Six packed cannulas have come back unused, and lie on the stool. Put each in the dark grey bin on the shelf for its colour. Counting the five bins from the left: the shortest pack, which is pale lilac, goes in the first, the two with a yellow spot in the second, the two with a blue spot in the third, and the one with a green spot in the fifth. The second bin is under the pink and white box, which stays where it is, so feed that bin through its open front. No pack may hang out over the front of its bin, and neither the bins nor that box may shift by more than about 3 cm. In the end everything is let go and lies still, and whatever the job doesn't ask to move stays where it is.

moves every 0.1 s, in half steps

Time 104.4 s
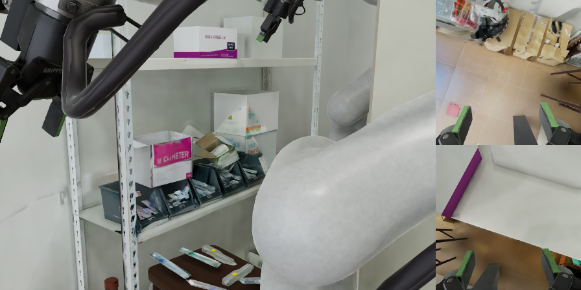C511 R536486659452586518533499594090e647470566 L437526371455588513534503594091e583483338

R516504477498502495500
R534508454496504491500
R540516429493508479500
R541522413491512471500
R536522420491512471500
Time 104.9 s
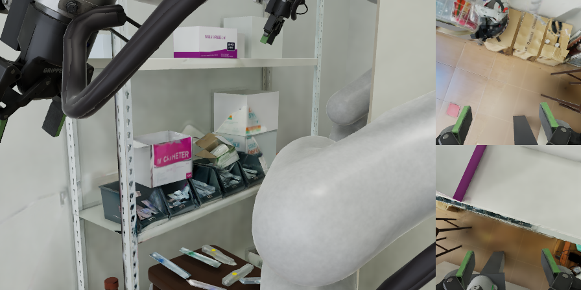C511 R540489649462591513535501594090e647471563 L437526371455588513534503594091e583483338

R529528423491514467500
R524534423488516464500
R520528443490514469500
R510532445491514471500
R503540444491516471500
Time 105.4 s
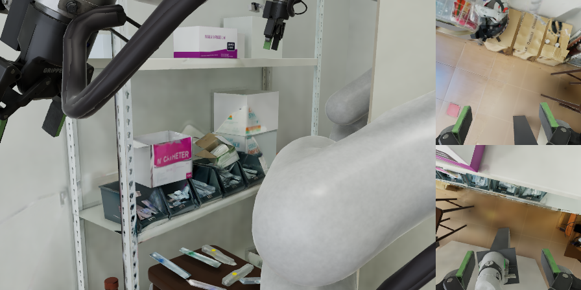C511 R543496634480598507542502591090e645470560 L437526371455588513534503594091e583483338

R499548435488516470500
R498536453493512479500
R493542451493512484500
R490548445492512486500
R487558433491514484500
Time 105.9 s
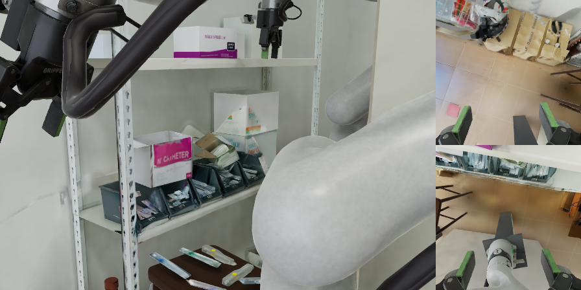C511 R542503626493600504547500588090e642468559 L437526371455588513534503594091e583483338

R490548445492512488500
R488552446493512490500
R486556445492512493500
R481564438492512493500
R482552451496510495500
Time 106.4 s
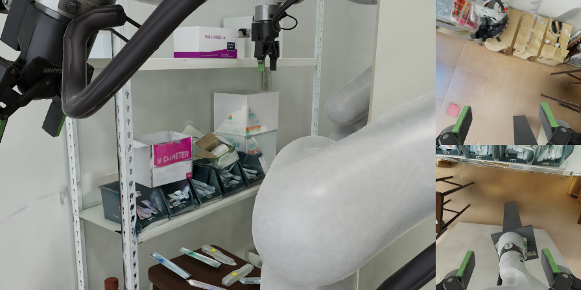C511 R540514615502600499552500585090e641468558 L437526371455588513534503594091e583483338

R476554452498510496500
R471560452497512499500
R466568445498512501500
R471556456498510501500
R468556455498508501500
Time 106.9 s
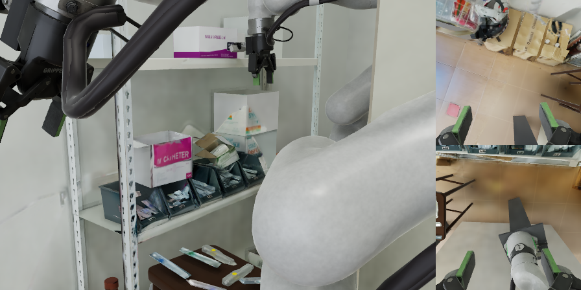C511 R536525606505600497557499582090e640468557 L437526371455588513534503594091e583483338

R461558454499510503500
R453566447499510503500
R462554456501508502500
R458554456501508502500
R451556456499508503500
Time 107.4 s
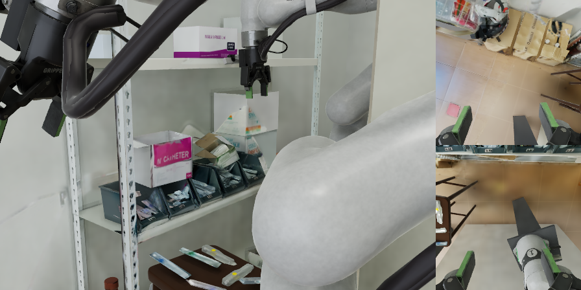C511 R529536598505600497560499580090e637466557 L437526371455588513534503594091e583483338

R443562452500508504500
R454552462499506503500
R449552462500506504500
R443554462500506504500
R434558457502506505500
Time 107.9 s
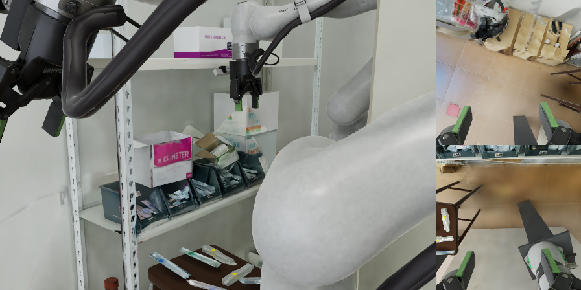C511 R521545592504600498562499578090e632464558 L437526371455588513534503594091e583483338

R446548463502506504500
R442550465502506504500
R436550466501506506500
R426554463502504508500
R441544468501504506500
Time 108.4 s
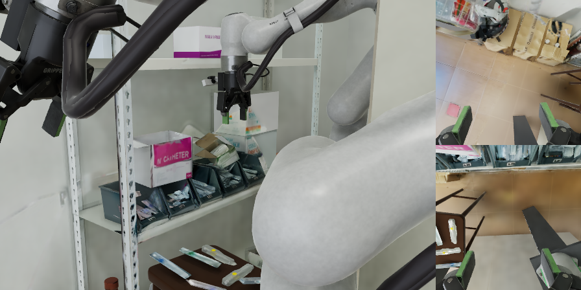C511 R509556586501600501564499577090e623460561 L437526371455588513534503594091e583483338

R438546465502504505500
R431546464503504507500
R419548462504504509500
R434536471502502505500
R431538470505500506500
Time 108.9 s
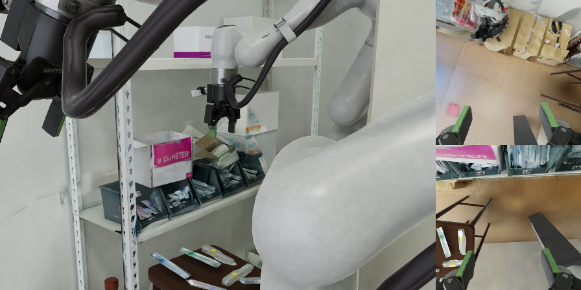C511 R499565580497600502565500576090e612457564 L437526371455588513534503594091e583483338

R428538472508500507500
R421542468509500511500
R435536473508500507500
R441532472508498507500
R449526475508496507500
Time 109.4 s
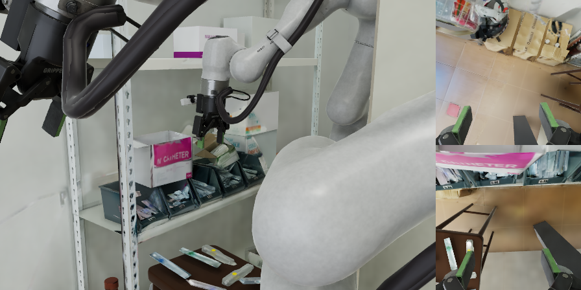C511 R489573574492599507564500577090e602456567 L437526371455588513534503594091e583483338

R453522475508496507500
R460518479506498508500
R465514481506498508500
R469510486505498506500
R473508488504498505500
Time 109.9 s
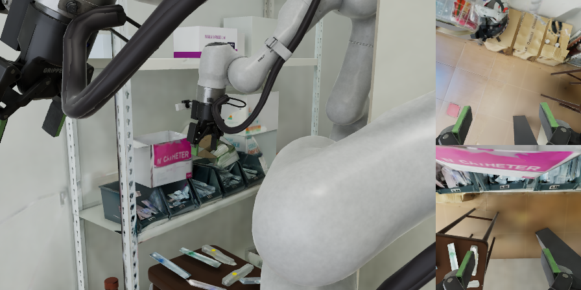C511 R485577570488599510562500578090e596456569 L437526371455588513534503594091e583483338

R473506490504498505500
R472506491504500505500
R473506490504500505500
R476504491
R480500496
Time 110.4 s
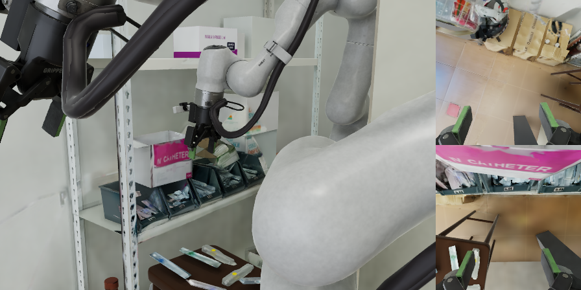C511 R483579568487598511561499579090e594456570 L437526371455588513534503594091e583483338

R482498499
R483496501
R485494500
R487494500
R489496501
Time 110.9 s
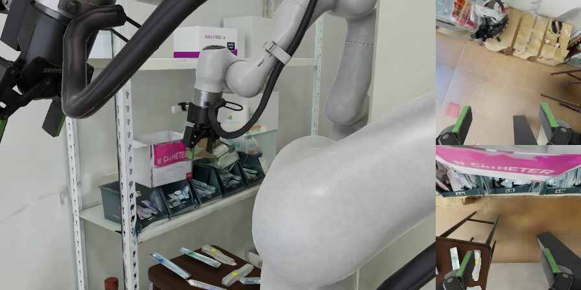C511 R482579568486598512562499579090e593456570 L437526371455588513534503594091e583483338

R494498501
hold
hold
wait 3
R493514479502494505500
R484530457506490508500
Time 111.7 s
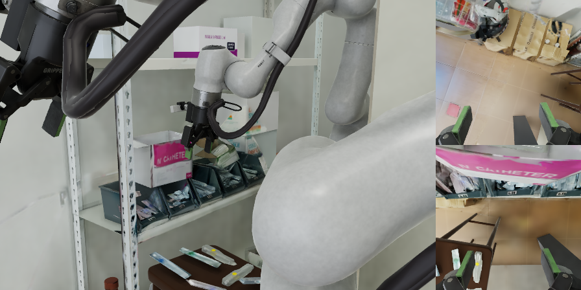C511 R480579566484598513560500580090e591456570 L437526371455588513534503594091e583483338

R483546435508486512488
R487558424508482514488
R488564422507480515490
R496550447504486509500
R503550448502484510494
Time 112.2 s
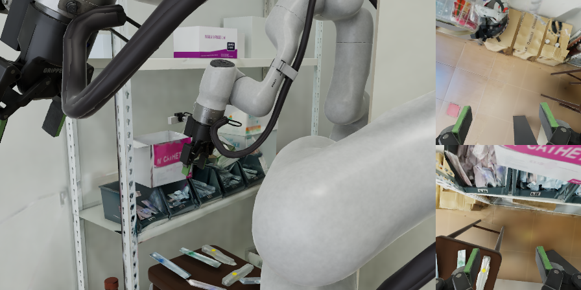C511 R477587553473595517551499586078e582457574 L437526371455588513534503594091e583483338

R505550445504478514494
R507546444507478515495
R526552437506472517496
R536552435507466519495
R552548441506462522491
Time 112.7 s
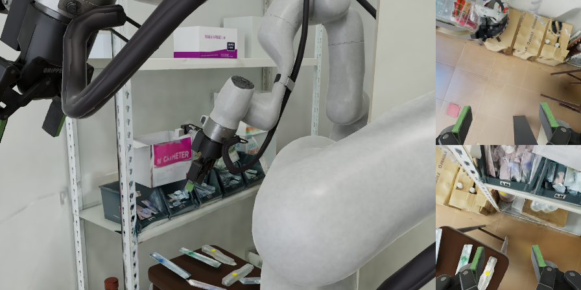C511 R478595543460590515536500593067e575459578 L437526371455588513534503594091e583483338

R566548448505460520500
R574544451505458520491
R577540452505458520495
R558528469502470514500
R558526467501472513500
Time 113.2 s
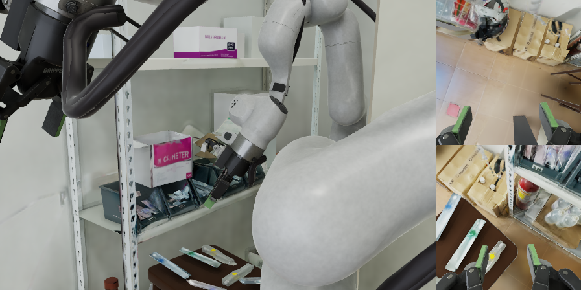C511 R489603531445583503509502600057e571461577 L437526371455588513534503594091e583483338

R558526464503470516500
R554524469504474514500
R559526462504474514500
R563528456502472514500
R561526456502472514500
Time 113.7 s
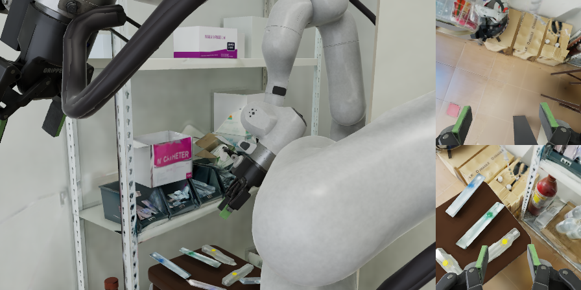C511 R500608522438578490488503599057e569462575 L437526371455588513534503594091e583483338

R566530452501472513500
R566530448502472510500
R567532445502472510500
R551524461503480507500e468514508
R552526459502480505500e459520512
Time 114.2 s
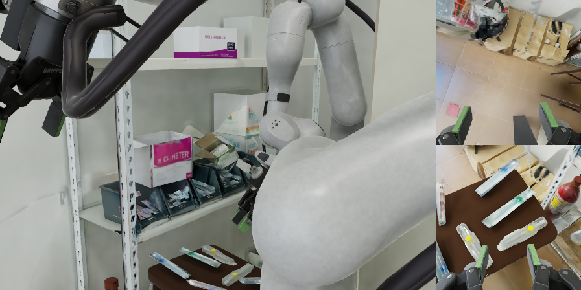C511 R511613511436574479472503596057e565464573 L437526371455588513534503594091e583483338

R553528456503478503500
R559534451505474502500
R547530468507480501500
R549530462509478500500e448532506
R552532454510476502500e445536501
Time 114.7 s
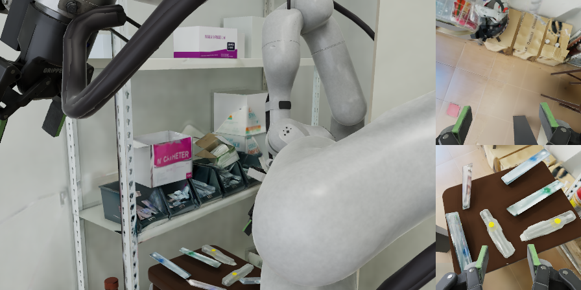C511 R519617501439574470460504592057e557468574 L437526371455588513534503594091e583483338

R555532446510476502500
R546530457507480501500
R541528459507482501500
R533524465507482501500
R526522470510484502500
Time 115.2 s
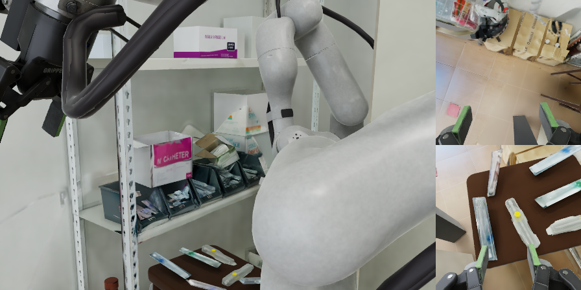C511 R527620491443574464451504587057e550474574 L437526371455588513534503594091e583483338

R522522477510486502500
R518520485510488502500
R514522492510490502500
R512522497510492502500
R510520498510492502500
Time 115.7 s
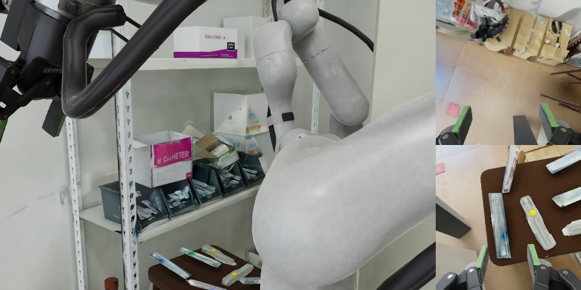C511 R531621486446574461446504584057e547476572 L437526371455588513534503594091e583483338

R510520498510492502500
R508520498511492504500
R506518504511492504500
R503518507511494504500
R501516513510496502500
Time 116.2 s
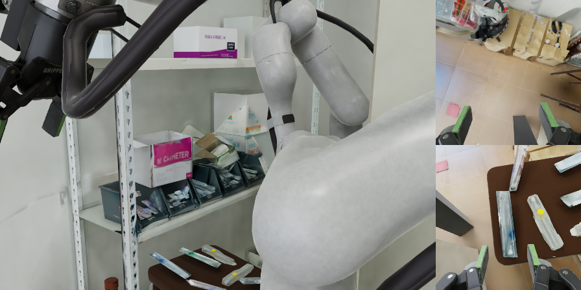C511 R533622484447575460444504583057e546478571 L437526371455588513534503594091e583483338

R498516514510496502500
R498514514511496504500
R498514514511496504500
R501512511508498503500
R500506509
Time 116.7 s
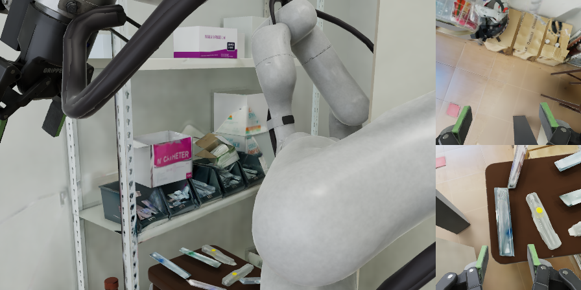C511 R533624485447575462443501582057e545478570 L437526371455588513534503594091e583483338

R500502504
R498500505
R497498503
R499498503
hold
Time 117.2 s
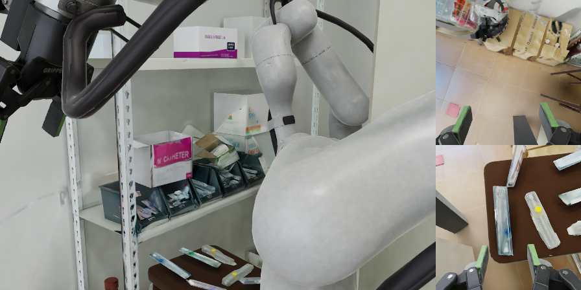C511 R533624485446576463443500582057e546478569 L437526371455588513534503594091e583483338

hold
hold
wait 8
R499512494
R499528487
R495544485
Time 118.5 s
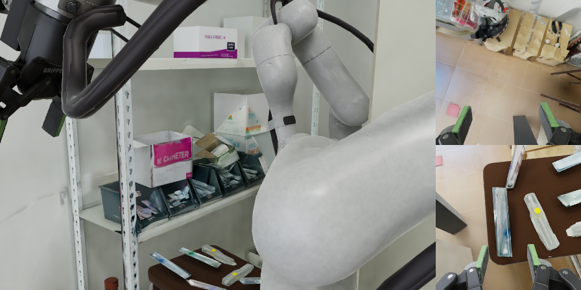C511 R532625485445575463443498582057e545479568 L437526371455588513534503594091e583483338

R495556480
R495558480
R498556481498500495500
R500546485498498495500
R503538488498498495500
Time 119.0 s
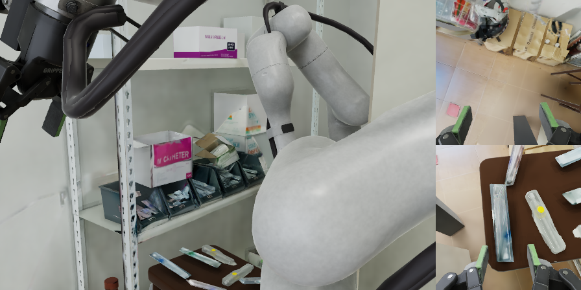C511 R530630484444575465445498583057e541484565 L437526371455588513534503594091e583483338

R504530489496498495493
R504524489497496497493
R505522491497496497489
R503520492497496497495
R503518492497496497460
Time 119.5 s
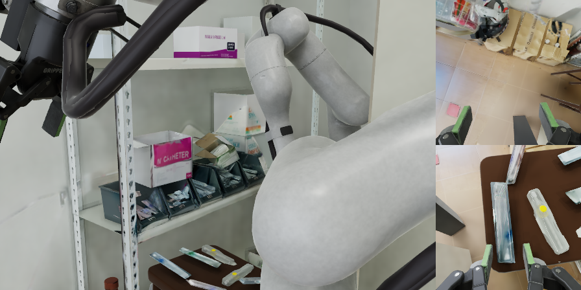C511 R530632483445575464444499583046e540485565 L437526371455588513534503594091e583483338

R504518494498498496460
R502512495498500496460
R503506497499500498464
R499500498500500500474
R501498502500500500478
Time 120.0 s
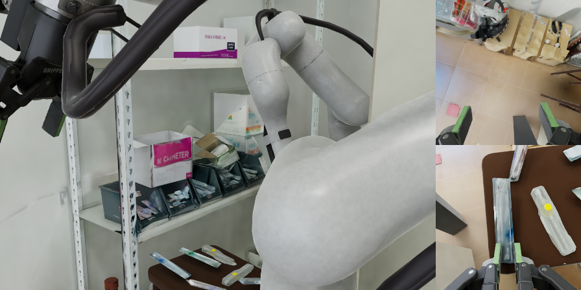C511 R531633482446575463444500583021e538488565 L437526371455588513534503594091e583483338

R501484502500500500478
R501470502500500500478
R501436502
R502402504
R501412511
R501432522
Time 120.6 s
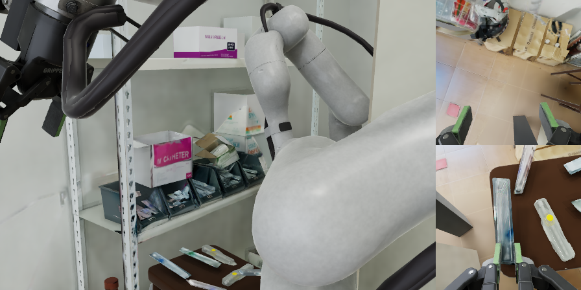C511 R530626479447575461444503583021e540484569 L437526371455588513534503594091e583483338

R505458526506500504490
R510474526505500502490
R510480522
R509482520
R505482515
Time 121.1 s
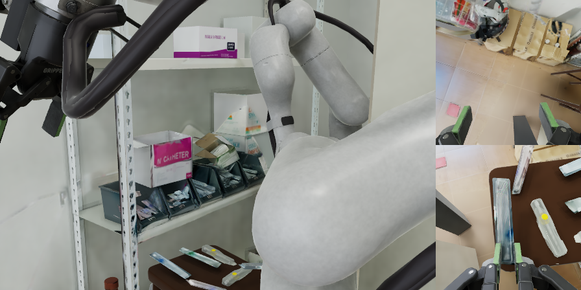C511 R531623481447576462443502582021e544479569 L437526371455588513534503594091e583483338

R499484512
R494488507
R495492502
R497496499
hold
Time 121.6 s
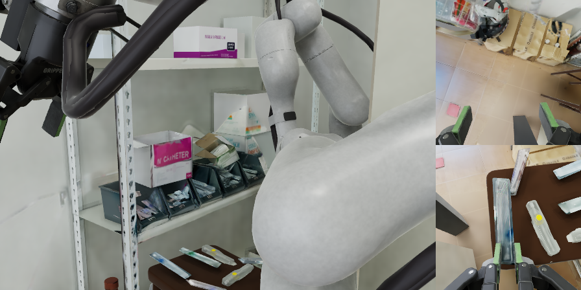C511 R531621483446575463443499582021e548476569 L437526371455588513534503594091e583483338

R501504497
R501504497
R501504497
R501504497
R501504497
R501504497
R501504497
R501504497
R501504497
R501504497
R499504498
R498502496
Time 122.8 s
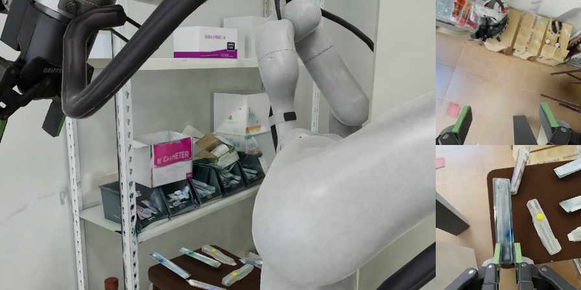C511 R531621483446575463443500582021e548476569 L437526371455588513534503594091e583483338

R497502497
R495500498
R495500498
R495500498
hold
hold
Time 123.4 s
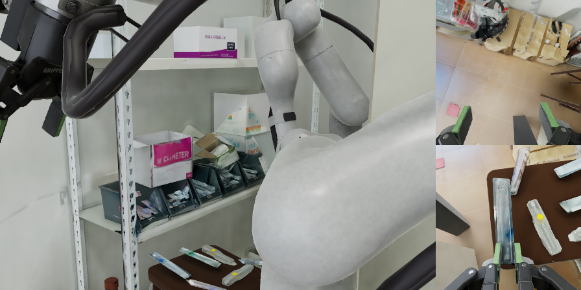C511 R531621482446575463444501583021e548476569 L437526371455588513534503594091e583483338

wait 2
R487494524501510502490
R473488547501518502490
R463482572500528500490
R458476592502534499490
R461468602503538501490
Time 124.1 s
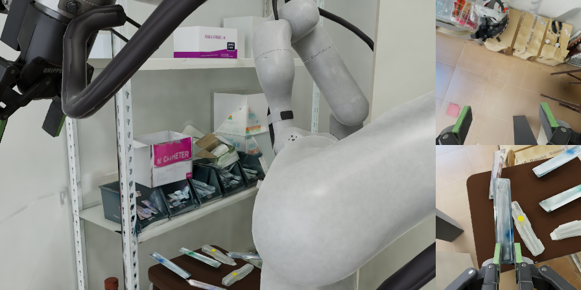C511 R525621489443576468452501588021e548476572 L437526371455588513534503594091e583483338

R466462604502538504490
R471460604502538504490
R472460603502536504490
R472462603502538504490e588442504
R473464605502538504490e585448503
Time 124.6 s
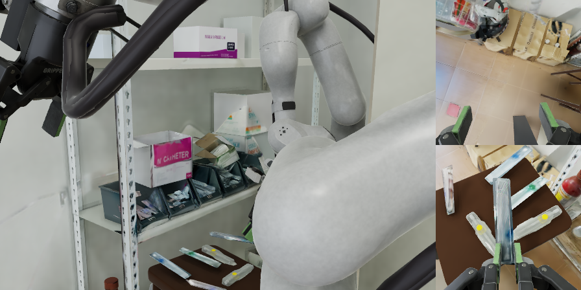C511 R515617507437576484476501597021e556469577 L437526371455588513534503594091e583483338

R478468600501538502490
R481472603503538501490
R482474605503540501490
R485476597503536501490
R490478597503538501490
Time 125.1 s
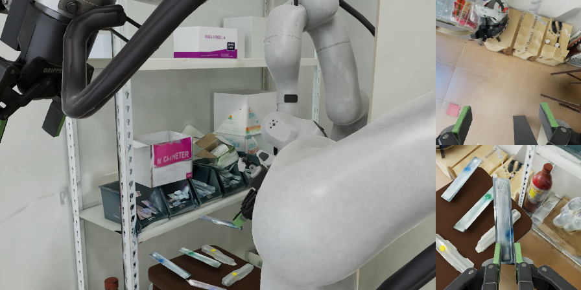C511 R509614524435576499498500600021e564464579 L437526371455588513534503594091e583483338

R491480601503540501490
R496482592503536501490e561474483
R500484597501538502490e560474481
R503486602501540502490
R508488593503536501490
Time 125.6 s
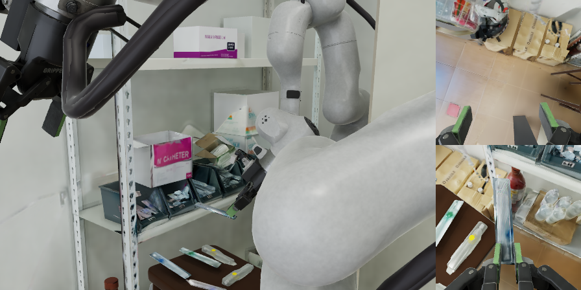C511 R506613540437577514521500598021e570461580 L437526371455588513534503594091e583483338

R511486596503536501490
R515484599503538503490
R516484596503538503490
R518484602503538503490
R520484605503538503490
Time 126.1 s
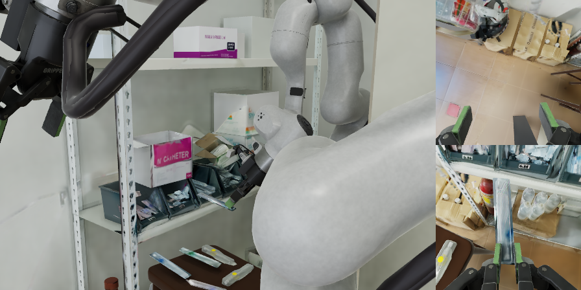C511 R506612554441576526539499592021e575459578 L437526371455588513534503594091e583483338

R520484610503538503490
R514484612502536504490
R507486611502532504490
R502488611502532505490
R505490579502522504490
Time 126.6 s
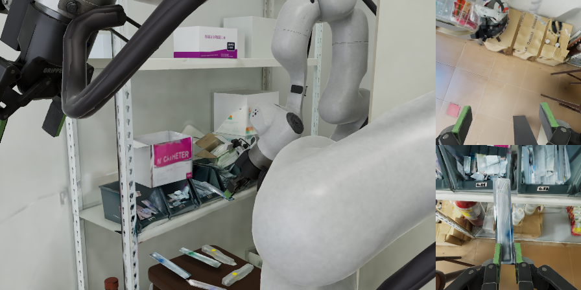C511 R505610575448575540559498581021e579458577 L437526371455588513534503594091e583483338

R499494575502518504490
R489496577502516504490
R480496591502516505490
R482496570502512505490
R474502567501512506490
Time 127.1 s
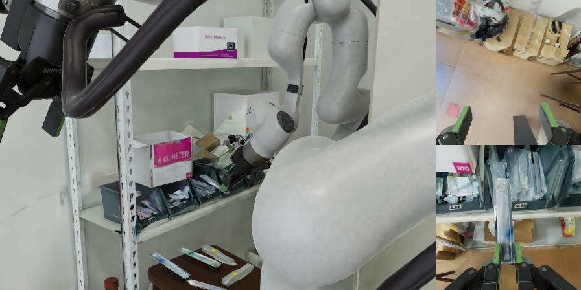C511 R503609589450573547566497575021e578458581 L437526371455588513534503594091e583483338

R466506566501510506490
R460508576499512507490
R469510558497510503490
R468516559497508503490
R462518561499508503490
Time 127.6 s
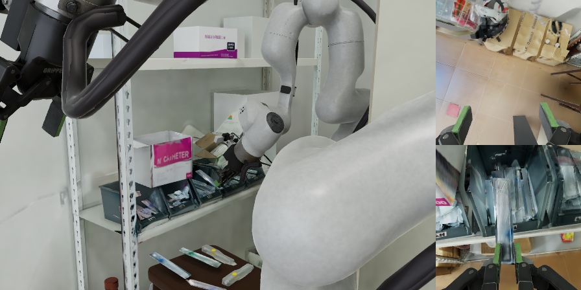C511 R497610601451571550570499571021e575460589 L437526371455588513534503594091e583483338

R457520568500508504490
R456526571499506503490
R457532566498506501490
R462534557
R474528534
